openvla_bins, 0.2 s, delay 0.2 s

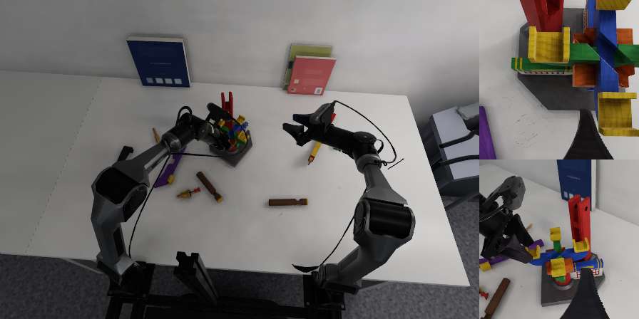R 160 -115 876, -77 -36 53, 63 -58 51, 50. L -67 -69 974, 27 10 96, 82 51 -28, 45. Camera 948, 2 -51 -86

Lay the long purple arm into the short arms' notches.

128 128 128 128 128 128 127 92 131 135 117 123 104 118
